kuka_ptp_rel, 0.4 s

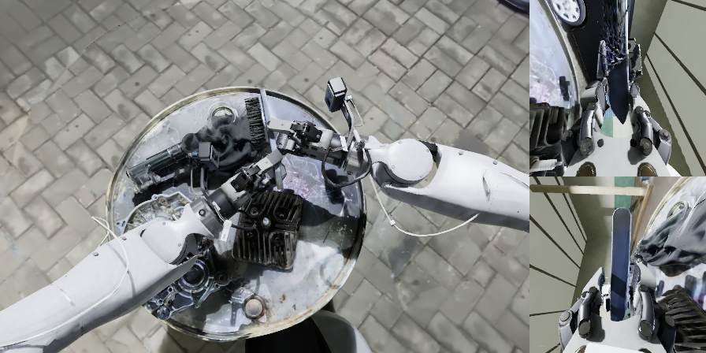R joints 3 -30 -21 -99 79 -20 7, 534 -109 169, 63 77 -7, -1 -8 -100, 47. L joints 170 69 -138 -87 -98 -48 -8, 475 -94 167, 35 -93 8, 2 9 100, 34. Camera 277 -7 765, 28 -9 -96, -32 -95 -1

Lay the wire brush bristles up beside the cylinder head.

R: PTP_REL {A1 0.94, A2 8.81, A3 -1.04, A4 -4.95, A5 -1.58, A6 -0.30, A7 3.70}
R: GRIP(47.5)
L: PTP_REL {A1 -1.96, A2 0.11, A3 1.10, A4 -1.37, A5 1.66, A6 1.67, A7 2.03}
L: GRIP(0.0)
